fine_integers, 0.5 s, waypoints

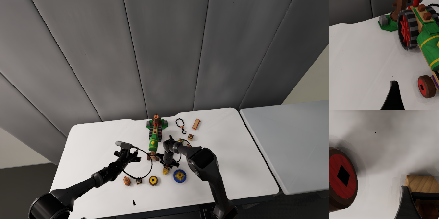R 297 -75 27, -11 7 -99, -56 -83 1, 31. L 348 114 183, 74 -26 -62, -35 -94 -2, 44. Camera -75 -47 1007, 65 -4 -76, -9 -100 -3
29660,-7494,2664,-29668,9102,2018,3103,34846,11437,18291,26597,-4942,13039,4447

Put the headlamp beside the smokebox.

29637,-7563,2773,-29668,9056,2038,4552,34820,11436,18268,26597,-4941,13039,4548
